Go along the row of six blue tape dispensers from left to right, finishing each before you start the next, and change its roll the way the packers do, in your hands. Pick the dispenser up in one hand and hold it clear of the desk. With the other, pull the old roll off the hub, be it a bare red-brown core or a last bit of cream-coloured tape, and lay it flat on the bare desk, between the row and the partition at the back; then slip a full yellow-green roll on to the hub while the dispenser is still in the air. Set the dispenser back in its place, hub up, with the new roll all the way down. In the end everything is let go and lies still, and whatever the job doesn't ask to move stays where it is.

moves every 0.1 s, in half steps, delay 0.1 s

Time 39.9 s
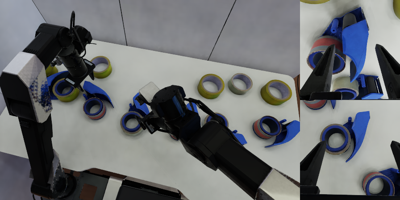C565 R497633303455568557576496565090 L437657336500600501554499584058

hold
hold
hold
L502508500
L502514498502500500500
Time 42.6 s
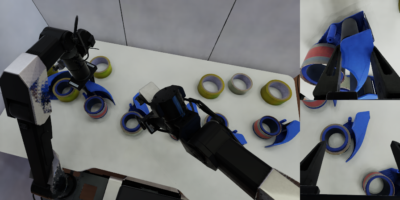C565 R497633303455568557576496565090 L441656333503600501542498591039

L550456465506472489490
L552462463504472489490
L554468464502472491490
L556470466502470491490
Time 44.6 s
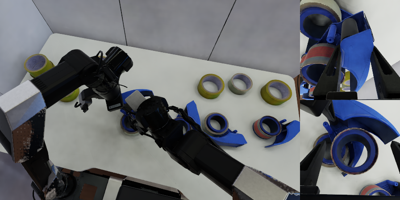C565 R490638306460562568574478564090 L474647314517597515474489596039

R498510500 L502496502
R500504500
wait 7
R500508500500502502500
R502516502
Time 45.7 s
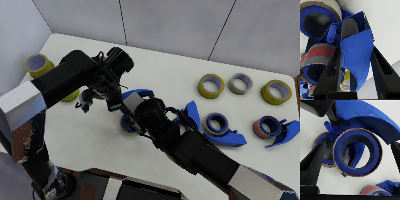C565 R490639306460561568574477563090 L474647314517597516474489596039

R507526503
R511528506500504500500
R511532506
R509534506498500498500
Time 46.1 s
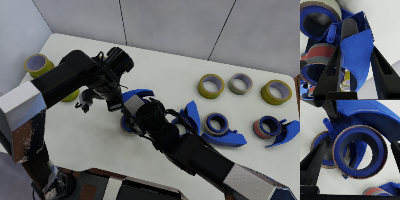C565 R490644306460561569574477563090 L474647314517597516473489596039

R509530506
R512526508
R508518507
R507512505
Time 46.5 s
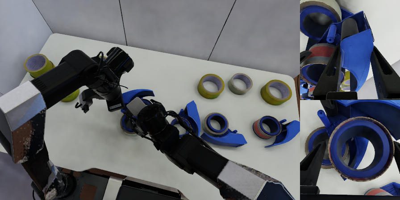C565 R491648307461561569574477563090 L474647314517597516473489596039

R505506503
R505504503
R503500504
R503500504
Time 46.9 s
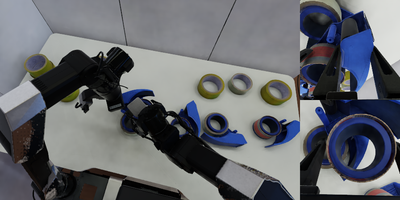C565 R492649307461562569574477563090 L474647314517597516473489596039

R503500504500502502460
R503502504500502500460
R502502502498500500460
R502500500498500500460
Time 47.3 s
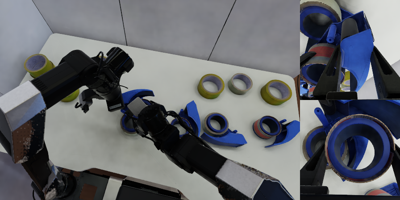C565 R492649307461561569575477562078 L474647315517597516473489596039

R502502500500500500460
R497478495
R492454491
R485432489
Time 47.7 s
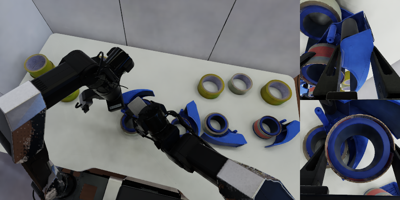C565 R492647307462564567574477563078 L474647314517597516474489596039

R481416488505500505490
R481416488505500505490
R485424489
R513436503503502505490
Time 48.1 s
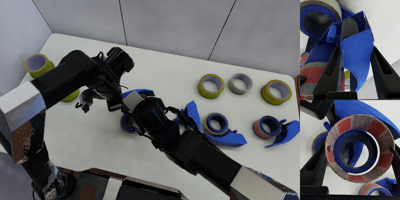C565 R490634305462563568575477563078 L474646314517597516474489596039

R539448519506504509490
R561458528506506509490
R574464534506508509490
R577472537506508509490
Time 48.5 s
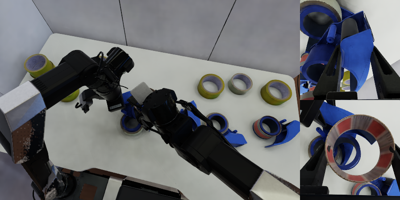C565 R498628309461560570577479560078 L474646314517597516474489596039

R576478541506510509490
R571492549506512507490
R564506554508512507490
R553524556505514505490
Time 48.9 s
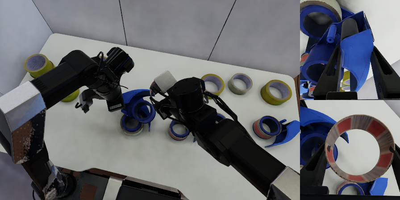C565 R510626317462555575581481555078 L474646314517597516474489596039

R545536558501516504490
R533542561498514502490
R527548560498514502490
R524554558495512503490
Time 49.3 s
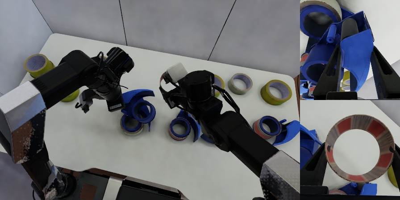C565 R517632328468553578586482547078 L474646314517597516474489596039

R524556558493512504490
R524558558491512504490
R524560556491512504490
R526560556491512504490
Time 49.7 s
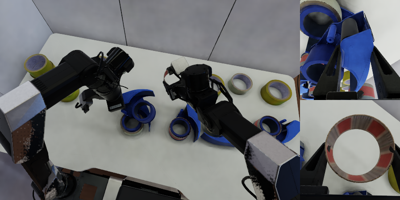C565 R521642338472557578590487541078 L474647314517597516474489596039

R526558558491510504490
R528556557491510504490
R531556559491512506490
R532558557491510506490
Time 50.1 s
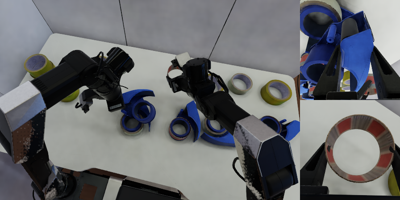C565 R525649346475559577593491537078 L474647314517597516474489596039

R534558556491510506490
R533558552491510506490
R530560547491510508490
R521558530493508506490
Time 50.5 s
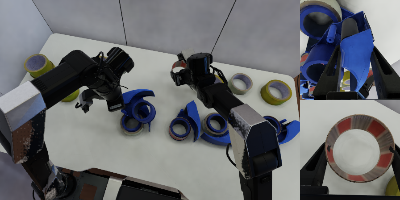C565 R531659357477562575595499530078 L474647314517597516474489596039

R512556518496504503490
R504538509
R500528502
R500512502
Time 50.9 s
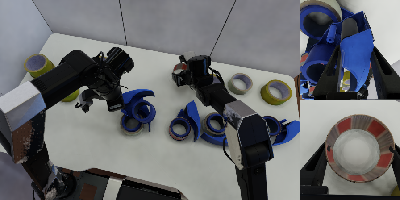C565 R533668359478564574596500529078 L474647314517597516474489596039

hold
R498498500500500500515
R498496500500500500515
R498496500500500500513
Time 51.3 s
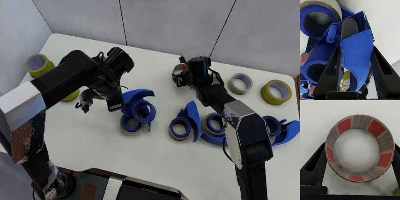C565 R533669359478564574596500529085 L474647314517597516474489596039

R498496502
hold
hold
hold
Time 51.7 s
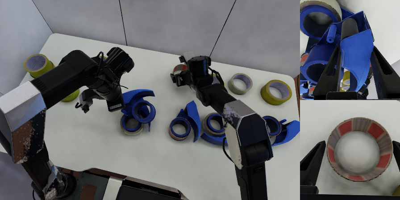C565 R533668360478564574596500528092 L474647314517597516474489596039

R500476500
R500450500502500502500
R510436498502504502500
R523432495502506500500
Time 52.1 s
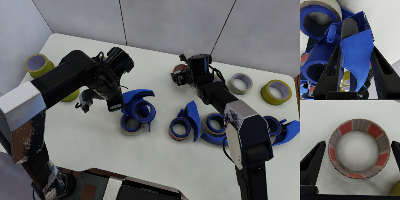C565 R533663359478565573596501528092 L474647314517597516474489596039

R549454488500510498500
R566476482498514498500
R579492477494516499500
R583492477494516499500
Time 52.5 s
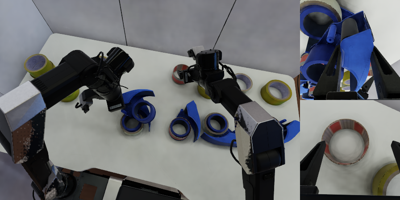C565 R542659356483567572598501522092 L474647314517597516474489596039

R583492477494516499460
R583490475494516499460
R582494473494514499460
R578498472494514499469
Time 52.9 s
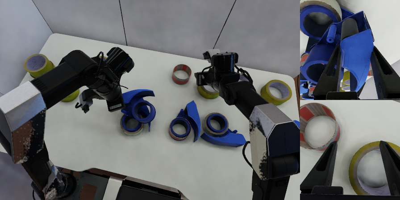C565 R556659351491571570599501512047 L474647314517597516474489596039

R553498481496510499482
R546496486496508499493
R542498487496508499500
R544502485496508499500
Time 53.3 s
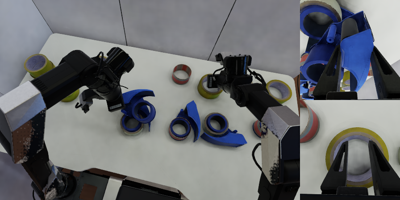C565 R565660348496573568600501506029 L474647314517597516474489596039

R538502486498506500500
R531500490498506500500
R527498492
R521498494
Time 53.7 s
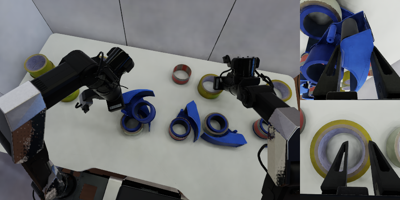C565 R571660346498574567600501502029 L474647314517597516474489596039

R519500492498504498500
R519500494
R517500494
R517498494
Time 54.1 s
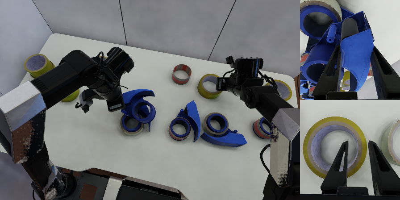C565 R574661345499575566600501501029 L474647314517597516474489596039

R511498496
R506498499
hold
hold
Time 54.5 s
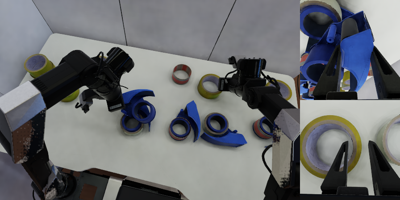C565 R575661345500575566600500500029 L474647314517597516474489596039

hold
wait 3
R500508502
R500518502
R496528501498502500500
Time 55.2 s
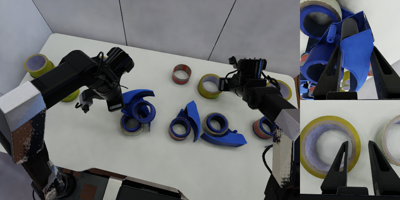C565 R575661345500574567600500500029 L474647314517597516474489596039

R494532499
R494536499
R496536499
R494532499
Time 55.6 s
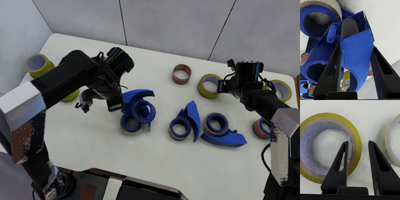C565 R575666345500575567600500500029 L474647314517597516474489596039

R494528499
R494520499
R493512497
R494506499
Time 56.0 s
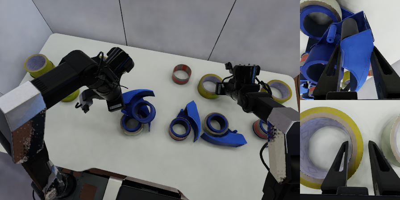C565 R575669345500575566600501500029 L474647314517597516474489596039

R494504499
R494504499
R494504499
R496502501500500500471
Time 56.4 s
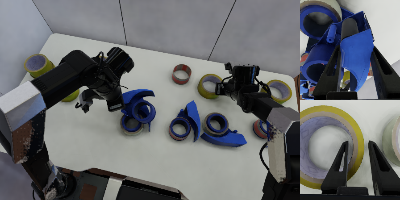C565 R575669345499575566600501500029 L474647314517597516474489596039

R498502500500500500471
R500502500500500500484
R500502500500500500485
R500502498500500500486
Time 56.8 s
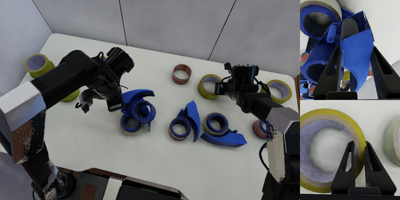C565 R574669345499575567600501500015 L474647314517597516474489596039

R502502498500500500485
R500484498
R500464500
R489446496502498500490
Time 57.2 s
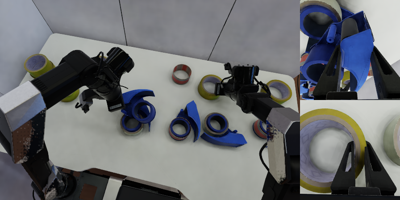C565 R574669344499577564600501500015 L474647314517597516474489596039

R481430496508496500490
R463422489510492500490
R451422482510492500490
R442426477512492500490
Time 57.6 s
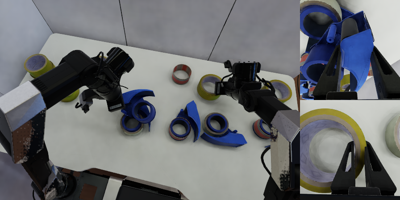C565 R570661341498577564600500503015 L474647314517597516474489596039

R437428474513490501490
R435432473511490502490
R437434470511490502490
R435434473511490504490
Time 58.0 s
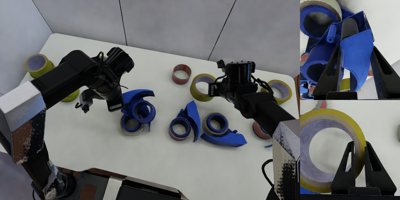C565 R559652335495574567600500508015 L474647314517597516474489596039

R435432473511490504490
R435434471511488502490
R433432471511488504490
R434434469511490504490
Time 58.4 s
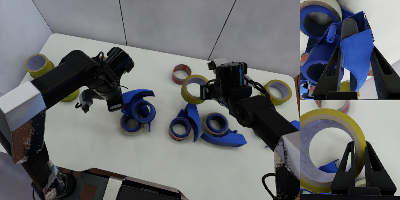C565 R548644329490573568599501514015 L474647314517597516474489596039

R434434469511490504490
R433436465511488504490
R435438464509486504490
R435442460509486502490
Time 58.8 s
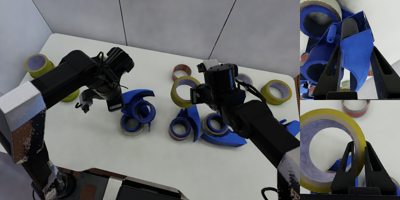C565 R537637323485572568598501520015 L474647314517597516474489596039

R435442462511488502490
R431450461511488502490
R428454460511488502490
R424464461513488501490
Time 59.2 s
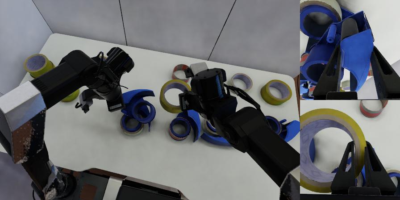C565 R526631316482569570597499526015 L474647314517597516474489596039

R421472463515488501490
R420484468514488499490
R429496472512488498490
R443500479508492498490
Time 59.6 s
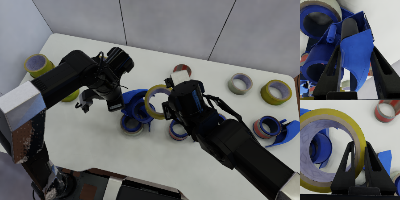C565 R514629311479564574595495531015 L474647314517597516474489596039

R454502485508494498490
R459500490508494500490
R465500491508494500490
R472500494506496499490
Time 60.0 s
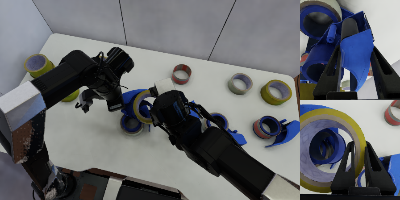C565 R507631308479562575594492534015 L474647314517597516474489596039

R476498495506498501490
R483492497506498501490
R487494499
R488498500
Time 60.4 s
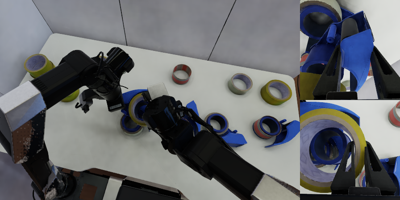C565 R504632307479561576593490534015 L474647314517597516474489596039

R488500500
R488502500504498501490
R492496502
R496492503
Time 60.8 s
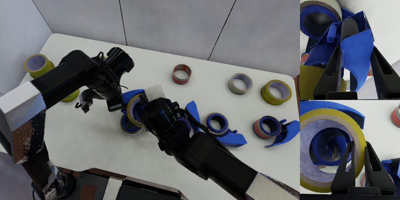C565 R502634307479561576593489535015 L474647314517597516474489596039

R498488502
R498486502
R498486502
R498486502
R498488502
R498490502
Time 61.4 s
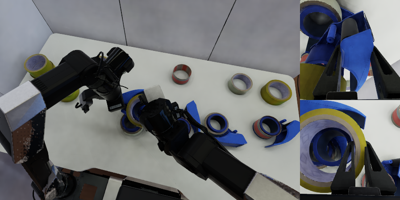C565 R502634307478560577593489535015 L474647314517597516474489596039

R500492500
R500496500
hold
hold
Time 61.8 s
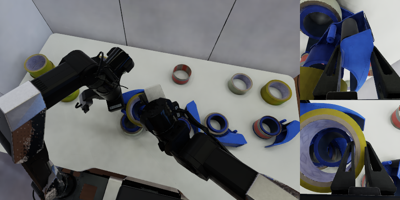C565 R502633307478560577593489535015 L474647314517597516474489596039

hold
R497500505502502500490
R496500509
R498510509
R503522505
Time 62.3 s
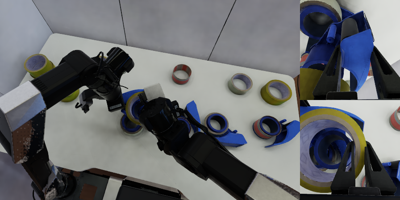C565 R501632309478558578593489534015 L474647314517597516474489596039

R505522503
R503520504
R500516508
R502516508
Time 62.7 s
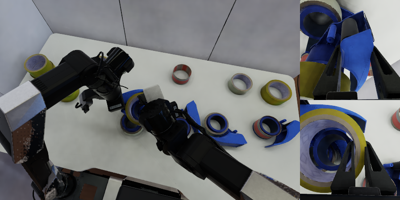C565 R501634309478558579593489534015 L474647314517597516474489596039

R502516508497502496490
R502516510
R499518506494502493490
R498520502491504488490
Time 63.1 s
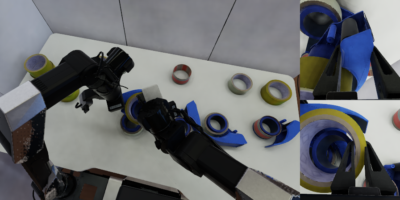C565 R501637310480560577593488534015 L474647314517597516474489596039

R498516502494502489490
R496512503
R500510500
R500506500
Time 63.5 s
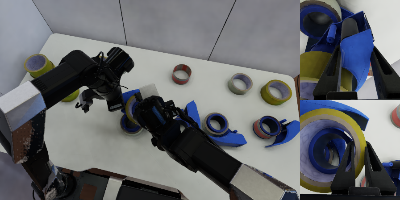C565 R501638310483562576593484533015 L474647314517597516474489596039

R500506500
R500506500
R500504500
hold
hold
